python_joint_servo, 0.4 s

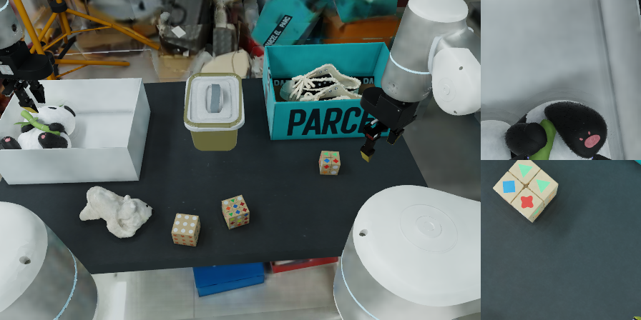R joints -92 96 -3 110 -89 4 72, 652 -392 168, 1 -1 -100, 56 -83 1, 84. L joints 85 78 -10 84 96 -10 5, 800 468 219, 0 -1 -100, -99 16 -1, 33. Camera 47 -20 870, 64 -3 -77, -5 -100 0
right.servo_j([-1.610, 1.673, -0.047, 1.915, -1.561, 0.069, 1.252])
right.gripper.move(0.084)
left.servo_j([1.489, 1.364, -0.180, 1.473, 1.674, -0.168, 0.085])
left.gripper.move(0.033)

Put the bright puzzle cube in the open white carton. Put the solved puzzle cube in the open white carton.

right.servo_j([-1.576, 1.979, -0.162, 2.111, -1.655, 0.151, 0.935])
left.servo_j([1.474, 1.457, -0.144, 1.809, 1.643, -0.171, -0.577])
left.gripper.move(0.035)
